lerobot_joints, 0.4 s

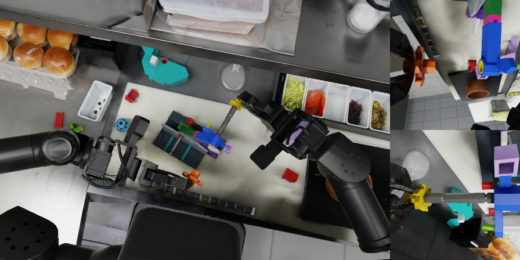R joints -25 -49 34 -110 46 -24 40, 486 -72 232, 47 64 -61, 19 60 77, 19. L joints -48 79 -78 -138 129 29 12, 211 27 230, 0 -82 -57, -18 -56 81, 24. Camera 153 -9 1110, 23 6 -97, 23 -97 0
{"right_j1.pos": -24.6, "right_j2.pos": -48.8, "right_j3.pos": 33.8, "right_j4.pos": -110.5, "right_j5.pos": 45.6, "right_j6.pos": -23.7, "right_j7.pos": 40.2, "right_grip.pos": 20, "left_j1.pos": -48.0, "left_j2.pos": 78.8, "left_j3.pos": -78.1, "left_j4.pos": -137.8, "left_j5.pos": 128.9, "left_j6.pos": 28.5, "left_j7.pos": 12.4, "left_grip.pos": 26}

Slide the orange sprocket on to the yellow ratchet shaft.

{"right_j1.pos": -23.2, "right_j2.pos": -49.5, "right_j3.pos": 33.5, "right_j4.pos": -112.4, "right_j5.pos": 45.9, "right_j6.pos": -22.6, "right_j7.pos": 40.3, "right_grip.pos": 4, "left_j1.pos": -48.0, "left_j2.pos": 78.8, "left_j3.pos": -78.1, "left_j4.pos": -137.8, "left_j5.pos": 128.9, "left_j6.pos": 28.5, "left_j7.pos": 12.4, "left_grip.pos": 10}
